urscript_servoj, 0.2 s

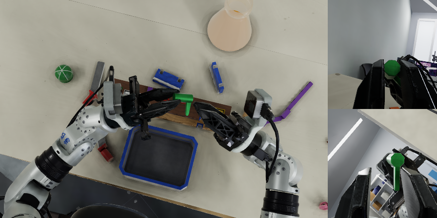R joints -36 -36 6 18 92 57 62, 294 -67 217, 21 83 51, 54 33 -77, 27. L joints -32 29 -26 -7 -59 -6 -30, 302 -17 230, 30 -84 46, -95 -27 12, 13. Camera 102 -44 918, 25 6 -97, 22 -98 0
servoj([-0.6309, -0.6340, 0.1065, 0.3173, 1.6053, 0.9938, 1.0801]) # right
rq_move(174) # right
servoj([-0.5563, 0.5109, -0.4494, -0.1152, -1.0336, -0.1036, -0.5245]) # left
rq_move(214) # left

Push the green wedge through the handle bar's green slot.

servoj([-0.6977, -0.6883, 0.1727, 0.4032, 1.4363, 0.9408, 1.2434]) # right
rq_move(173) # right
servoj([-0.6038, 0.7449, -0.3874, -0.1976, -1.1446, 0.1504, -0.4223]) # left
rq_move(255) # left
